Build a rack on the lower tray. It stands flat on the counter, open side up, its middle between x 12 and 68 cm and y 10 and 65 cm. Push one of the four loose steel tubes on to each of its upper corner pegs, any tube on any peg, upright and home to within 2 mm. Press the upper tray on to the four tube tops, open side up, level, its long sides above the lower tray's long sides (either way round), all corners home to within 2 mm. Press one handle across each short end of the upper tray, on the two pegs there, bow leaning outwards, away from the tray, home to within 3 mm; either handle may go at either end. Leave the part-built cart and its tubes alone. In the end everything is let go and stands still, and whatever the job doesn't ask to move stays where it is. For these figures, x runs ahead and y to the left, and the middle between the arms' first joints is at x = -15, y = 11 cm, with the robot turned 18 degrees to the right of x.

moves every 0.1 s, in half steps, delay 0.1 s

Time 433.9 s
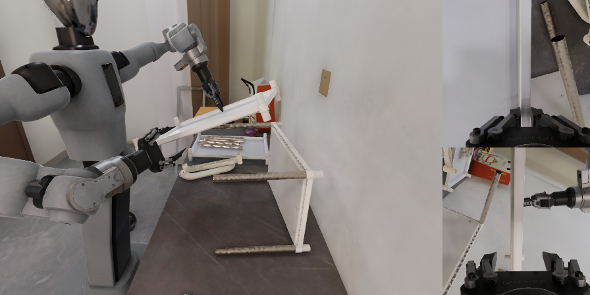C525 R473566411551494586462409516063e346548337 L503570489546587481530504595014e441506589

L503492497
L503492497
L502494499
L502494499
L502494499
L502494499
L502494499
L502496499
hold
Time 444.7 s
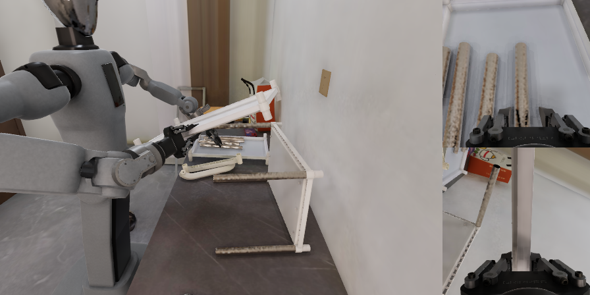C525 R484566430552493585462409516021e369537329 L501653591561579489483500401040e374552609

L505510504e523476508
L503512505e525472509
L496516505
L495514505
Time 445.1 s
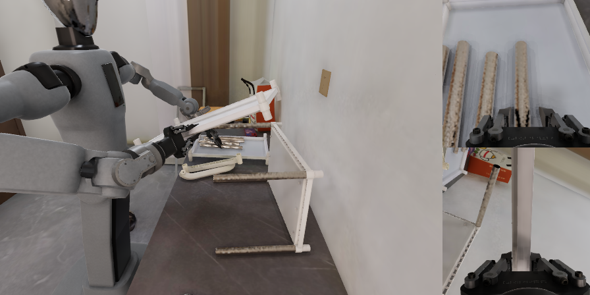C525 R484566430552493585462409516021e369537329 L501654591561578489483500401040e377549611

L499506504500500500461
L505498505500500500461
L503500505500500500473
L501500502500500500480
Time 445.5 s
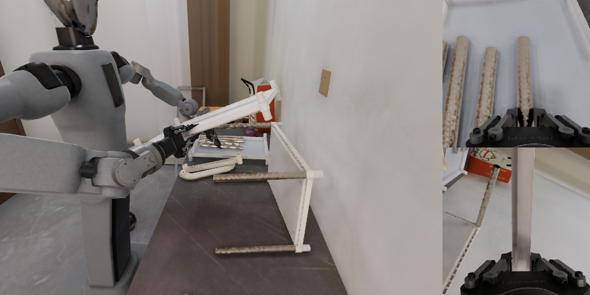C525 R484566430552493585462409516021e369537329 L501656591561579489483500401021e378548611

L501500502500500500480
L501500502500500500480
hold
hold
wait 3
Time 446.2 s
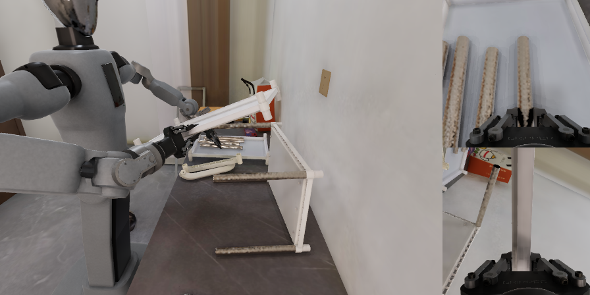C525 R484566430552493585462409516021e369537329 L501656591561579489483500401021e377548611

hold
L500480500
L500462500
L505434495505506495490
L508416492508512492490
L523424485519524484490e487476503
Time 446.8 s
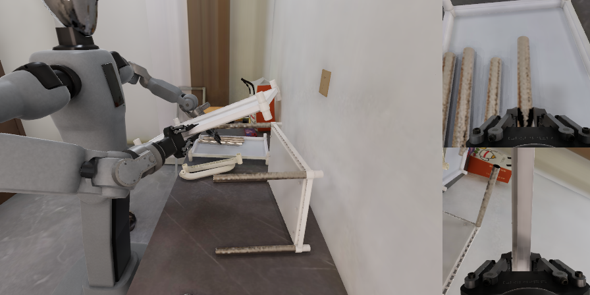C525 R484566430552493585462409516021e369537329 L501647592561578490480503402021e374548610

L536444483529536479490e507466506
L538462473533542484490
L544466475535540487490
L552464469537540487490
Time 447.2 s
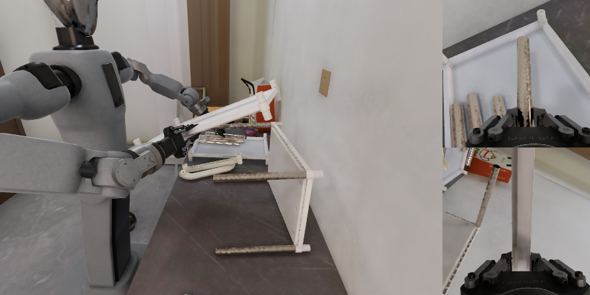C525 R484566430552493585462409516021e369537329 L508636589568573490458527413021e375544611

L552468469538540490490
L553468467538540492490
L552468469539538492490
L551468473539538492490
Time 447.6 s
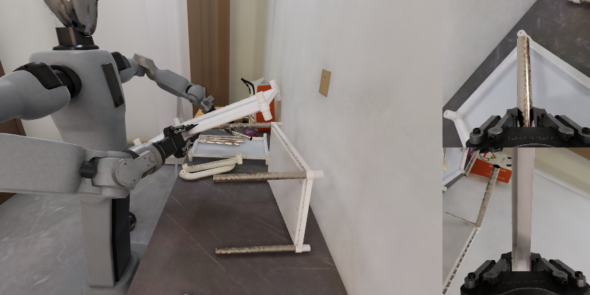C525 R484566430552493585462409516021e369537329 L519629583570571490439552441021e386538612

L552470471539538492490
L553468473540536490490
L550468470539536492490
L548468470539536492490
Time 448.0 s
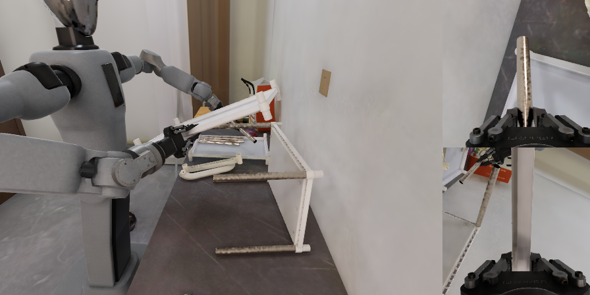C525 R484566430552493585462409516021e369537329 L530623577571569491431569478021e398534612

L552464471540536490490
L550464470541536493490
L547464472541536493490
L545464471541536493490
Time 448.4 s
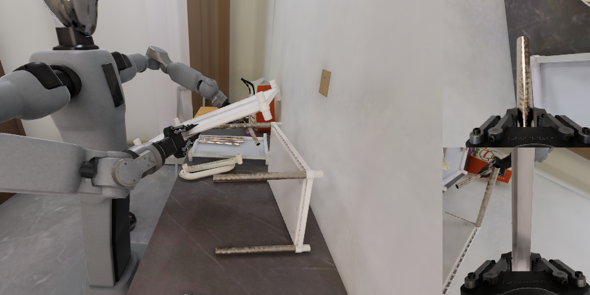C525 R484566430552493585462409516021e369537329 L540616571573568493434573519021e408529610

L543466472541534493490
L543462470542536491490
L541464472541536493490
L540466474541534493490
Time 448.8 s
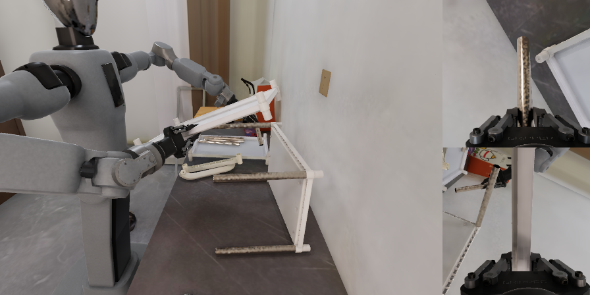C525 R484566430552493585462409516021e369537329 L549609565575566494449564557021e417524607

L542464474541534493490
L538468475541534493490
L538468475544532491490
L534476476543532493490
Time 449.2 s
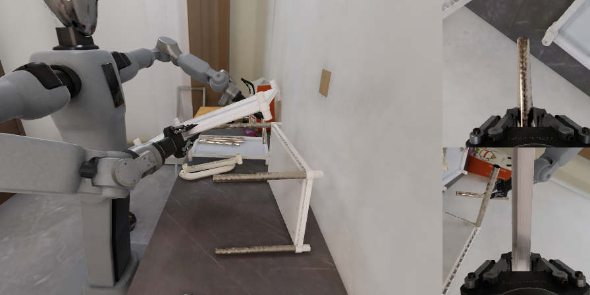C525 R484566430552493585462409516021e369537329 L557602559577563495471543585021e425518603

L532482476543534495490
L528498483543534495490
L523512484543534495490
L513534491532524498490
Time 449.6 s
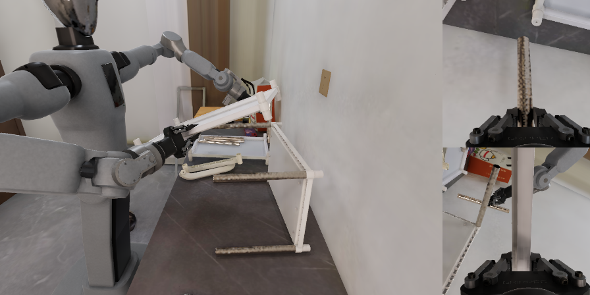C525 R484566430552493585462409516021e369537329 L564599554579561495496513599021e432512597

L505548497521514500490
L499544502510506501490
L498532499
L501514498
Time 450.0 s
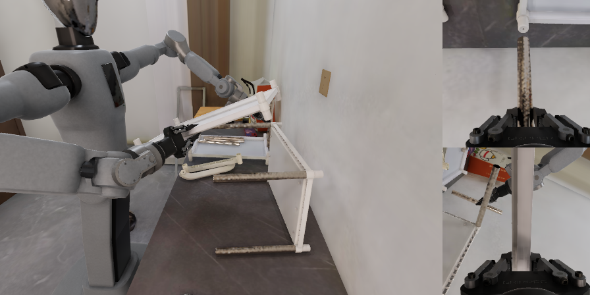C525 R484566430552493585462409516021e369537329 L565607553579562496505500600021e437511594

L501506498
Le496508505
Le496508505
hold
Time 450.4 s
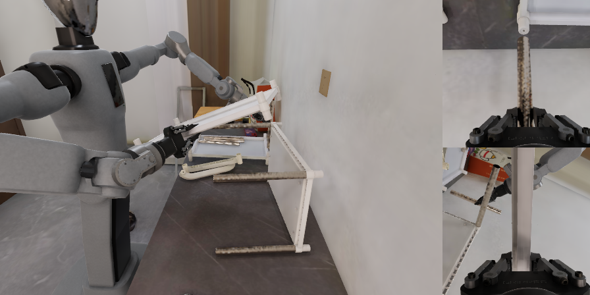C525 R484566430552493585462409516021e369537329 L565608553579562496505500600021e438512594

hold
hold
L498506501
L498510501
L498512501
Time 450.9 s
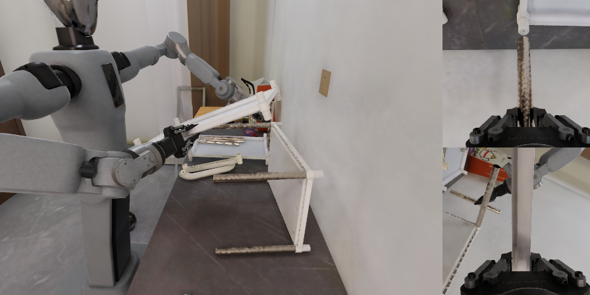C525 R484566430552493585462409516021e369537329 L565609553579562496505500600021e438513594

L500510500
L500510500
L498510499
L498512499
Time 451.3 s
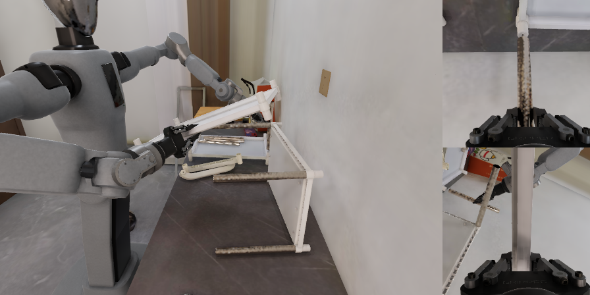C525 R484566430552493585462409516021e369537329 L565611554579562496505500600021e438514594

L498512499
L500512500
L501512498
L501512498
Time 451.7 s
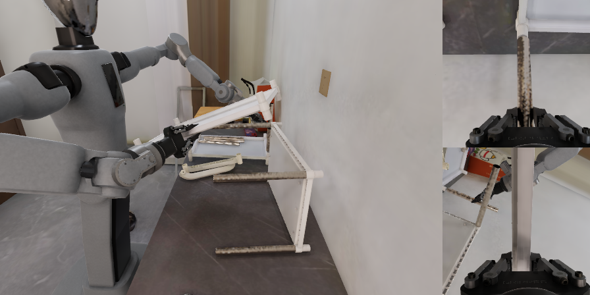C525 R484566430552493585462409516021e369537329 L565613554579562496505500600021e439515594

L502512499
L505510497
L505510497
L505512497
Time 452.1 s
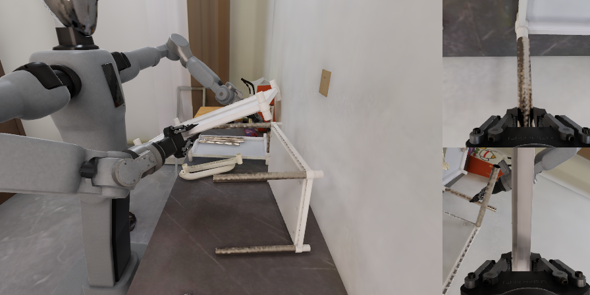C525 R484566430552493585462409516021e369537329 L565615554579562496505500600021e440515593

L504508499
L502506501
L501508498
L501512498
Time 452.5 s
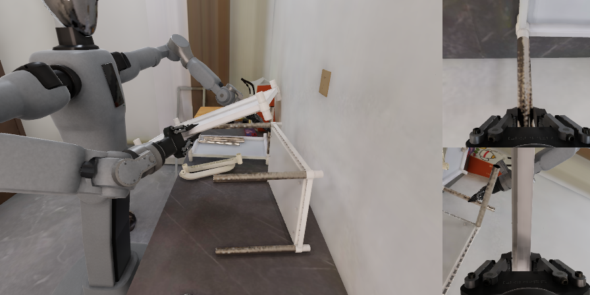C525 R484566430552493585462409516021e369537329 L565617554579562496505500600021e441516592

L501508498
L501506498
L501510498
L499514498
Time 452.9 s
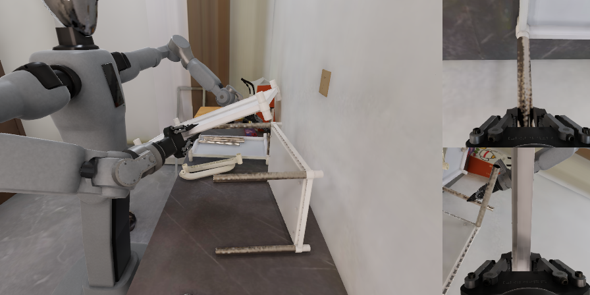C525 R484566430552493585462409516021e369537329 L566618554579562496505500600021e442517592

L499510498
L497510497
L495512496
L492514498
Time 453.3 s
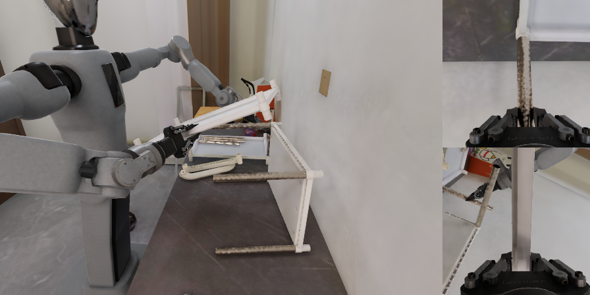C525 R484566430552493585462409516021e369537329 L566620554579561496505500600021e443517592

L492514498
L492518498
L490520499
L488524499
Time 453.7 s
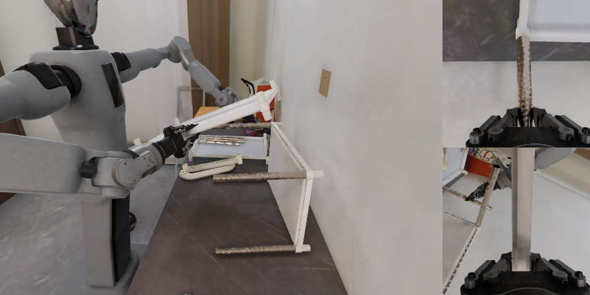C525 R484566430552493585462409516021e369537329 L566620554579561496505500600021e443518592

L490520499
L490520499
L486524498
L484530500
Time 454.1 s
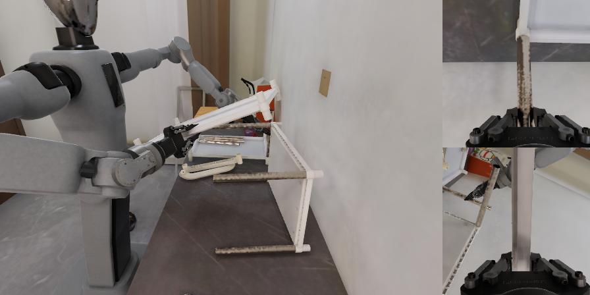C525 R484566430552493585462409516021e369537329 L566621554580560496505500600021e443518592

L500500500500500500490
hold
hold
hold
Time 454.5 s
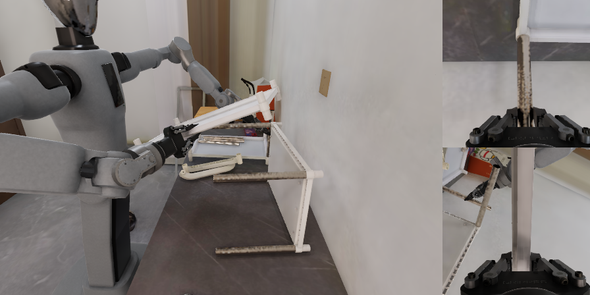C525 R484566430552493585462409516021e369537329 L566621554580560496505500600021e443519592

hold
L498504499500500500524
L498504499500500500524
L500502500500500500520
L501500498500500500507
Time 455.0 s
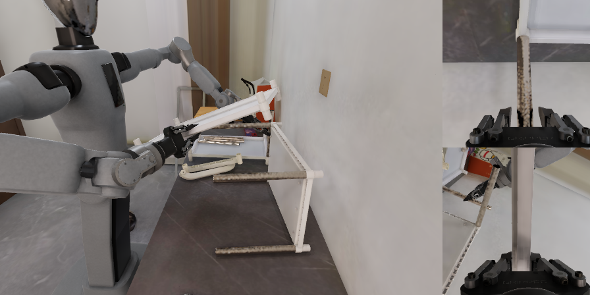C525 R484566430552493585462409516021e369537329 L566621554580560496505500600040e443519591

hold
hold
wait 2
L481498501
L462496502
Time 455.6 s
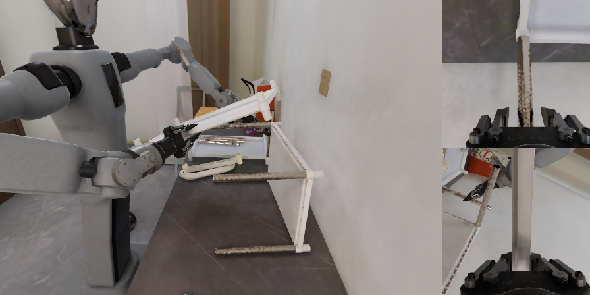C525 R484566430552493585462409516021e369537329 L565621554580560496505500600044e442519592

L433494502496498499500
L415492499492494500500
L421504501476480504500
L439510502462468504500
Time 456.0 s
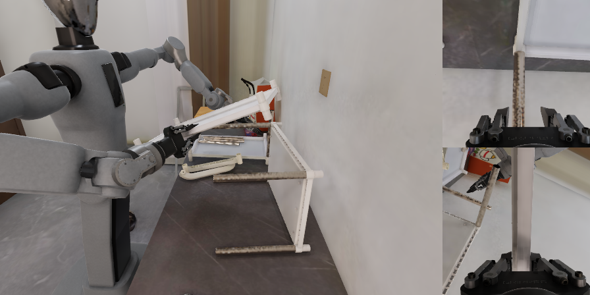C525 R484566430552493585462409516021e369537329 L552621557580560498499505600044e433519599

L458514509459464505500
L466522518459464505500
L475522522459462505500
L476528527461462506500
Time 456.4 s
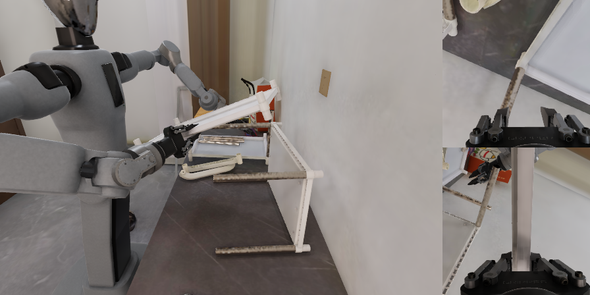C525 R484566430552493585462409516021e369537329 L543625560577563501471533590044e426524603

L482524526462462504494
L481524532459462505494
L480522536459462505500
L481520540462462504500
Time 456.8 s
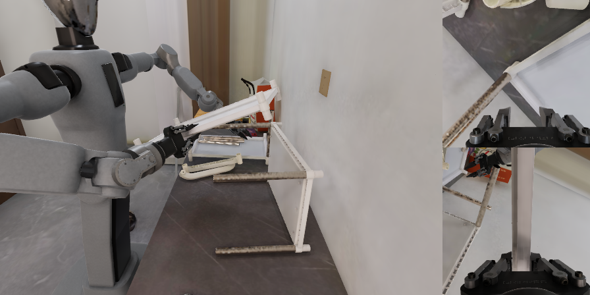C525 R484566430552493585462409516021e369537329 L538631566573568503447555564040e421528606

L477520539462462504500
L476518541462462504500
L472516542460462503500
L469514543460460501500
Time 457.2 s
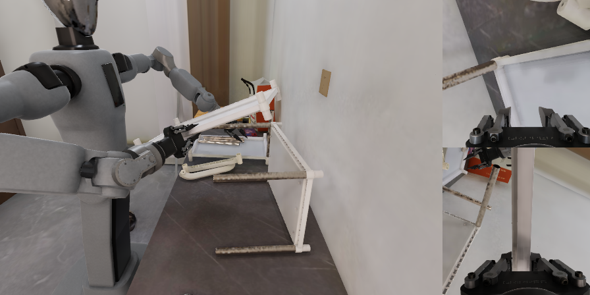C525 R484566430552493585462409516021e369537329 L532636573570572502431566528039e414531609

L465512544462460504500
L461510543462460504500
L461504545462460502500
L454506545462462502500
